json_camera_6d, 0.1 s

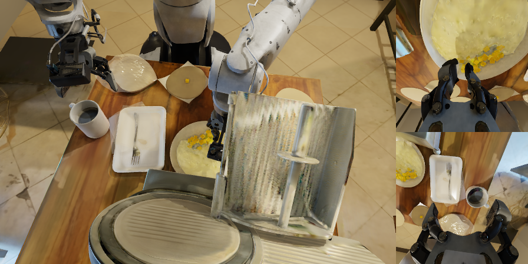R -268 -93 594, 7 81 58, -99 13 -6, 119. L 68 20 691, -4 55 83, -96 -24 12, 15. Camera 664, 0 -45 -89
{"right": {"position": [-0.268, -0.093, 0.594], "rotation": [0.123, 0.568, -0.814, -0.990, 0.125, -0.062], "gripper": 0.119}, "left": {"position": [0.068, 0.020, 0.691], "rotation": [-0.267, 0.796, -0.543, -0.963, -0.242, 0.119], "gripper": 0.015}}

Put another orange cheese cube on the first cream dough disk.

{"right": {"position": [-0.268, -0.093, 0.594], "rotation": [0.122, 0.568, -0.814, -0.990, 0.125, -0.061], "gripper": 0.120}, "left": {"position": [0.068, 0.023, 0.691], "rotation": [-0.265, 0.799, -0.540, -0.964, -0.238, 0.121], "gripper": 0.016}}
